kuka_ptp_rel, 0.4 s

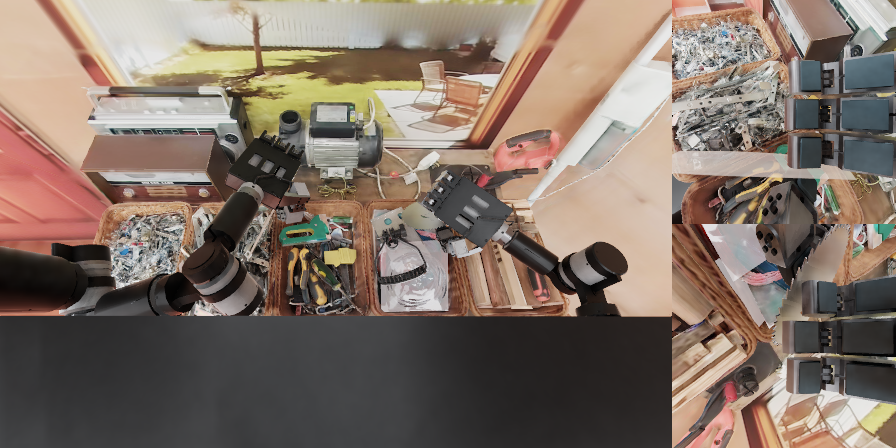R joints 76 -76 -63 -91 -70 -59 49, 424 -259 153, 39 -16 -91, -91 -24 -34, 0, tips -111 -74 123, -86 -79 99, -55 -88 105, -34 -108 100. L joints -99 -77 -32 111 -131 78 -40, 403 125 241, -23 31 -92, 91 39 -10, 0, tips -113 77 120, -78 72 104, -55 89 106, -34 109 99. Torso joints 109. Base. Head 0 63. Camera 42 0 864, 45 -1 -89, 0 -100 1

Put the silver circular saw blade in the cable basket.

R: PTP_REL {A1 0.62, A2 -0.10, A3 0.18, A4 2.51, A5 0.66, A6 -1.01, A7 -2.02}
L: PTP_REL {A1 1.73, A2 -2.44, A3 1.99, A4 -6.04, A5 6.73, A6 -0.29, A7 -3.95}
